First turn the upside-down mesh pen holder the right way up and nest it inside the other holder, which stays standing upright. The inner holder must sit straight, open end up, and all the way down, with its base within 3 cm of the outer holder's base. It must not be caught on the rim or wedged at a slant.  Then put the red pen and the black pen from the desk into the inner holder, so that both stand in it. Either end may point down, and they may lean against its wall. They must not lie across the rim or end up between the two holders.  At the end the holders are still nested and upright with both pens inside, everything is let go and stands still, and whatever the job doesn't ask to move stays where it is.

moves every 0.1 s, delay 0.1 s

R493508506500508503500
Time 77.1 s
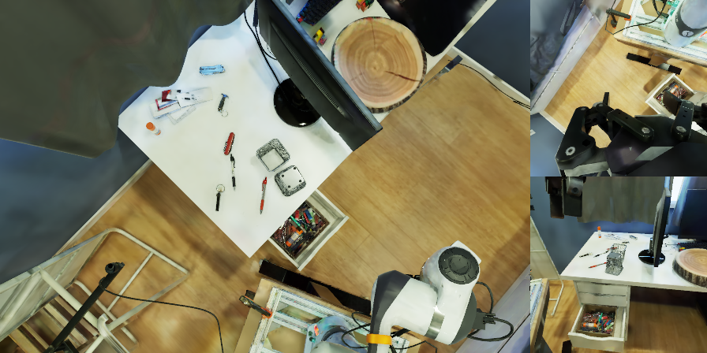C584 R608762208522594474403524502088e545691117

R485515512500515506500
R479522517500522509500
R477524521500525510500
R478523524500527511500
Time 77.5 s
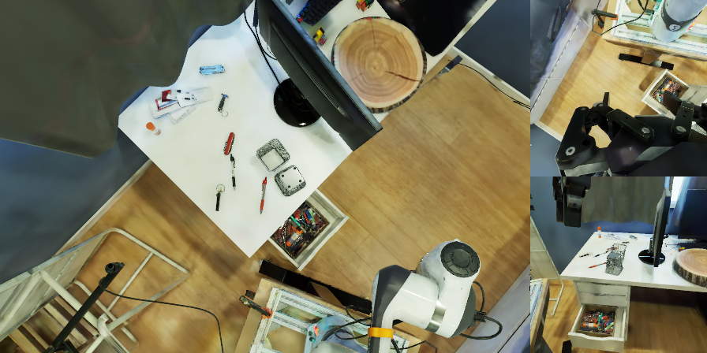C584 R603767210513595472403518514088e547690120

R480522526500527511500
R481521527500527510500
R481522527500528510500
R480522527500528510500
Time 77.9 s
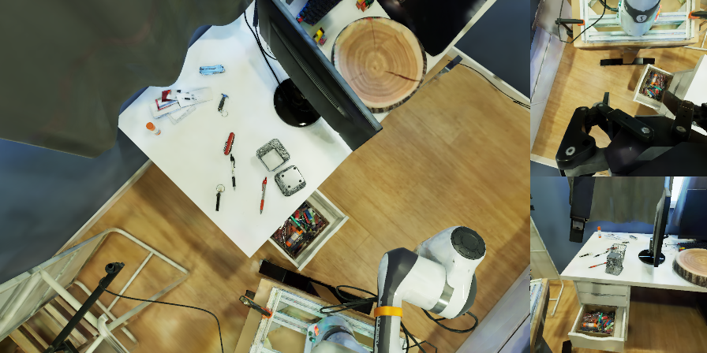C584 R595775216495595471408507538088e550686129

R479522527500528510500
R479522527501528510500
R479523527501528510500
R479524526501528510500
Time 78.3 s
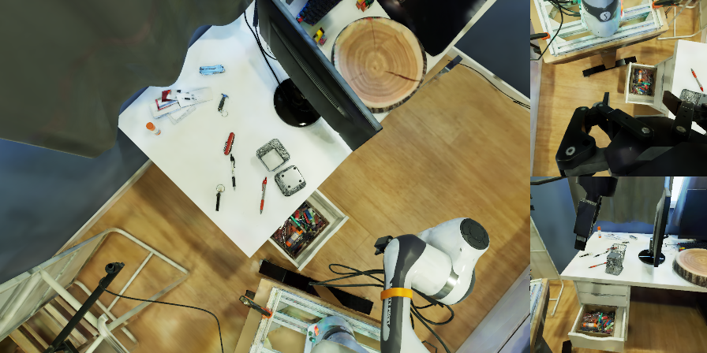C584 R588782223477594474421497561088e553684137

R479526524500528511500
R478527523500528511500
R478528523500528511500
R478528523500528510500
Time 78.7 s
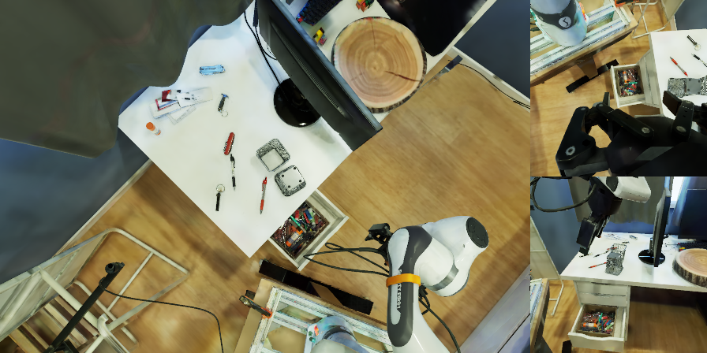C584 R580790230461590483440489580088e556683143

R478527523500528510500
R478527522500528510500
R477527522500528510500
R476528522500528510500
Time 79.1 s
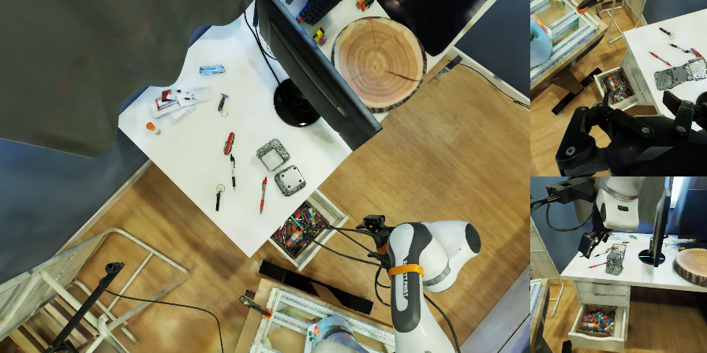C584 R573798237448585495465483592088e558683147

R475528523499528510500
R474528523499527510500
R475528523499527510500
R475529523499527510500
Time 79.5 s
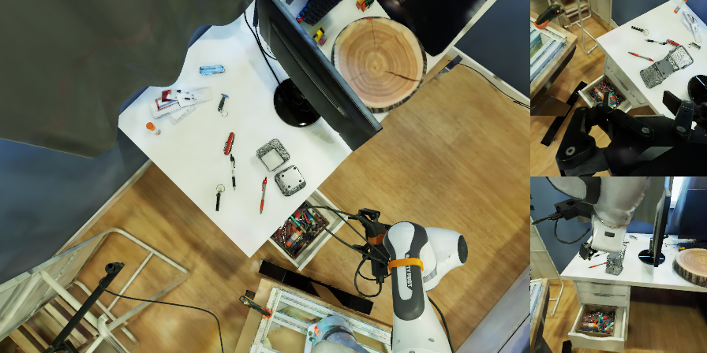C584 R565806244439578511493480598088e560682151

R475529523498527510500
R475530523498527510500
R476530524498526509500
R476531524499525509500
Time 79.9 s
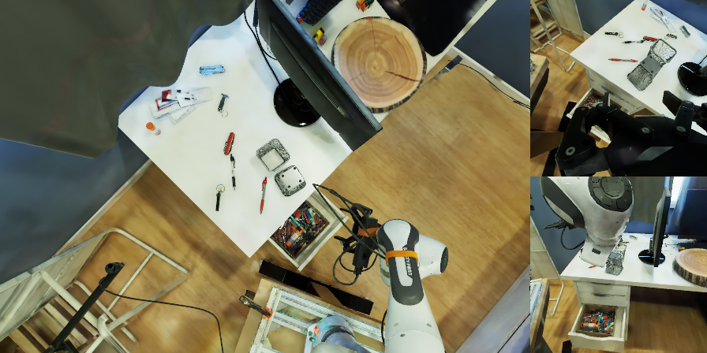C584 R557814251436571529523482596088e562683157

R477531524500525509500
R478532523500524509500
R479533523499524509500
R479533524499524508500
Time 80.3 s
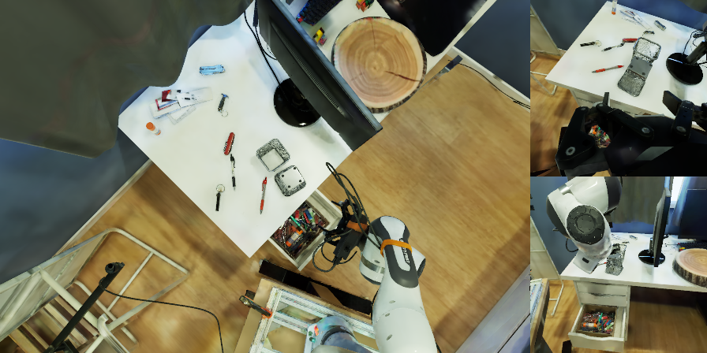C584 R547823259438563548552487584088e563684168

R479533526499524508500
R480531527499523508500
R483529525499520507500
R487526523500517505500
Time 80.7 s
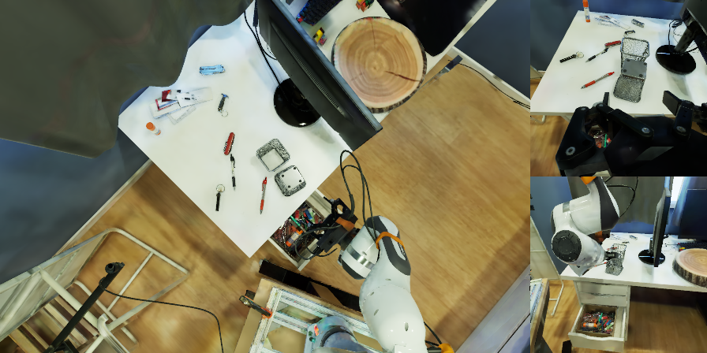C584 R541830264445558560570493571088e563687178

R492518518500511503500
R493513517501509503500
R494509516501508503500
R494508515502508503500
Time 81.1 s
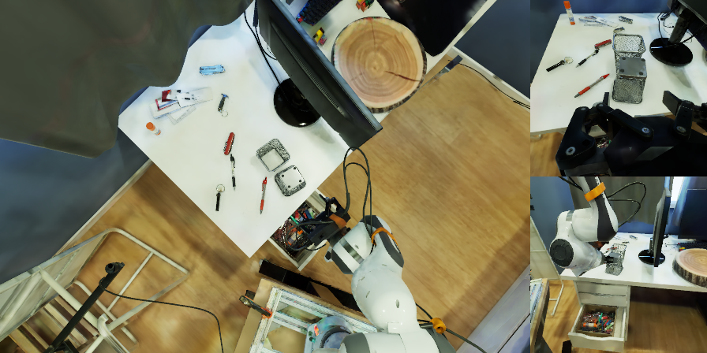C584 R538836268451556567580497560088e563690186

R493508513502507503500
R493507512501506503500
R494507511501506502500
R494506512501506502500
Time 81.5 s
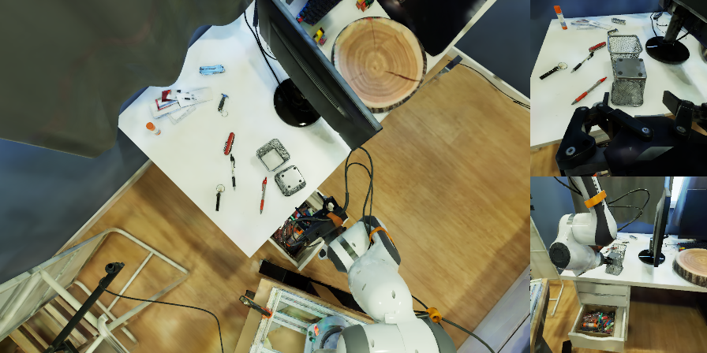C584 R536838271454555570584500555088e563692190

R494506511502506502500
R495504509502504501500
R497503507
R499501506
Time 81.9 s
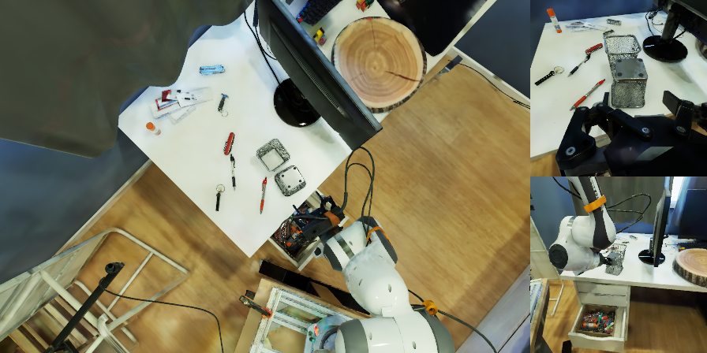C584 R535840272456554572586501551088e562693192

R500499506
R500499506
R499499504
R499500503
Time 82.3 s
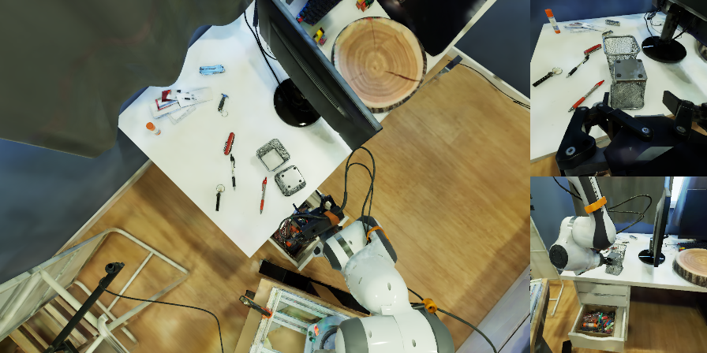C584 R535840273457553573586500551088e562694193

hold
hold
hold
hold
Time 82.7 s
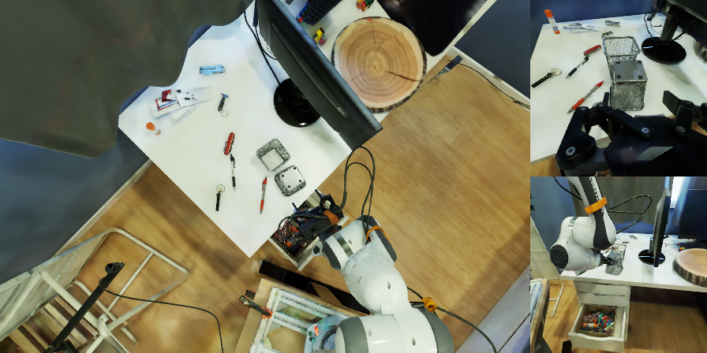C584 R534840273457553573586500551088e562694194

hold
R494505511500499500500
R487511523500497500500
R485514527
R483519528
R484522524
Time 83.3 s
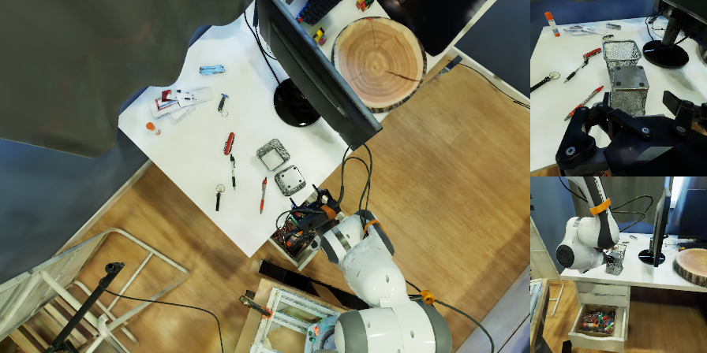C584 R532840279456551573585500552088e562696197

R486522521
R488520518497499499500
R493515512497499499500
R495513510497499498500
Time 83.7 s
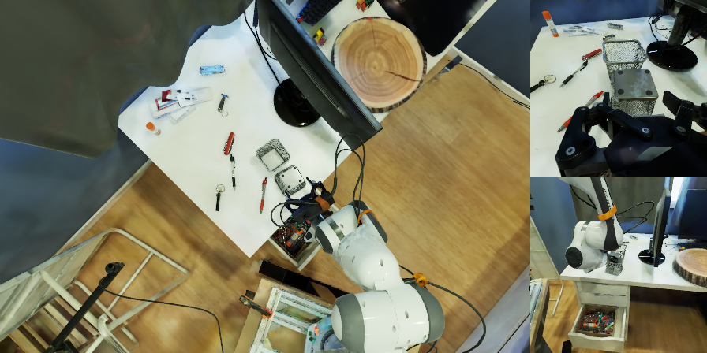C584 R527845285454551573585500553088e562701203

R496511508498500498500
R496510507498500498500
R495509506498500498500
R495509506497499498500
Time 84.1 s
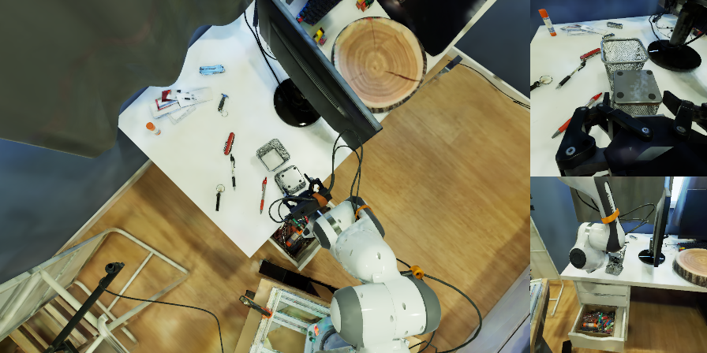C584 R526848288454551573585500553088e562704207

R496509506497499498500
R496508506497499498500
R498506504
R499505501
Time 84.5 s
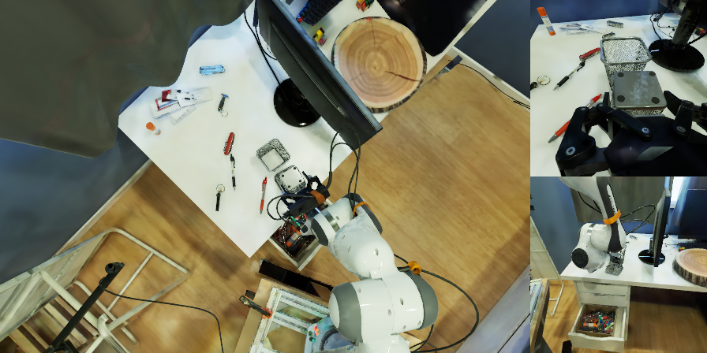C584 R525849290454551573585500553088e561705208

R500504499
R500503498
R500503498
R500502498
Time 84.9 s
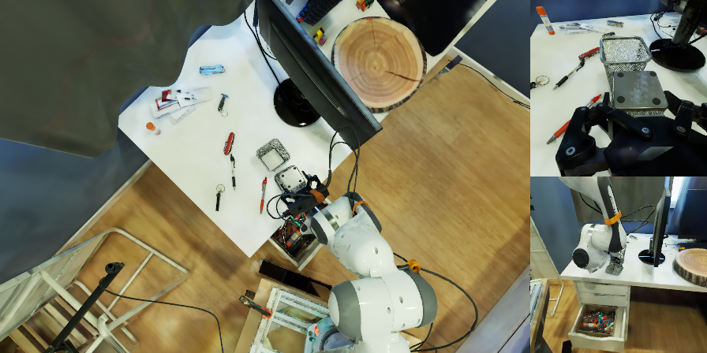C584 R524850291454552572585500553088e561706209

hold
hold
hold
hold
